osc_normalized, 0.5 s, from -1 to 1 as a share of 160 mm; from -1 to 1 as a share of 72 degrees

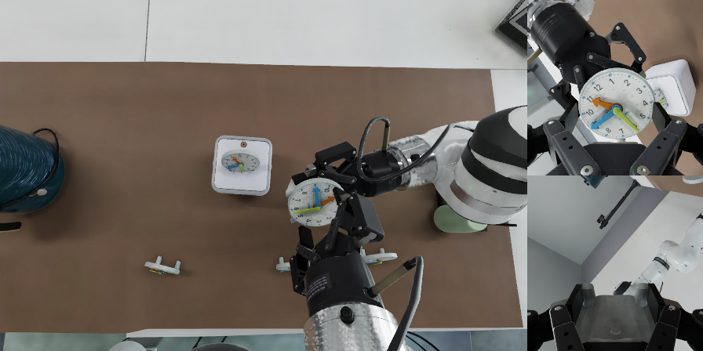R 489 -59 342, -30 95 1, -74 -22 -64, 69. L 467 -87 376, 66 -4 -75, -65 49 -59, 86. Camera 467 7 765, 14 -1 -99, 0 -100 1

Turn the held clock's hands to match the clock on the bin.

[0.000, 0.000, 0.000, 0.000, 0.000, 0.000, -0.10, -0.001, 0.002, -0.002, 0.000, 0.000, 0.000, -0.95]
